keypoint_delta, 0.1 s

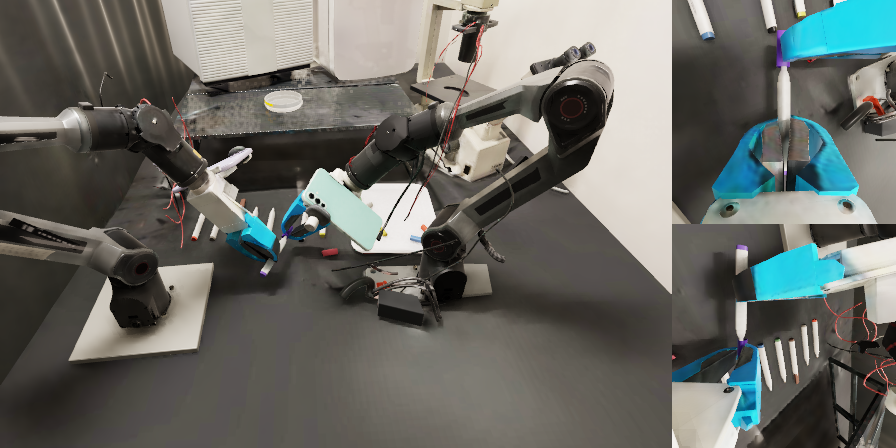R -98 515 621, -67 73 11, -70 -67 24, 9. L -127 513 548, 54 84 6, 82 -51 -25, 10. Camera 569, -1 62 78, 100 1 0

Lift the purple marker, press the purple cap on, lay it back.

R497501488494496491507509487 L502497503495503504511494499
